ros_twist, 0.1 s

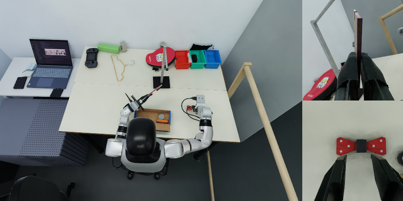R 331 -326 85, 58 -1 -81, -4 -100 -1, 32. L 334 -4 209, 51 -77 39, -67 -63 -38, 4. Camera -186 -34 1072, 49 1 -87, 3 -100 1

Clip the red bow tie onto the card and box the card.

right_twist: {linear: {x: -0.003, y: 0.004, z: -0.008}, angular: {x: 0.00, y: 0.00, z: 0.00}}
right_gripper: {position: 0.031}
left_twist: {linear: {x: 0.000, y: 0.000, z: 0.000}, angular: {x: 0.00, y: 0.00, z: 0.00}}
left_gripper: {position: 0.000}
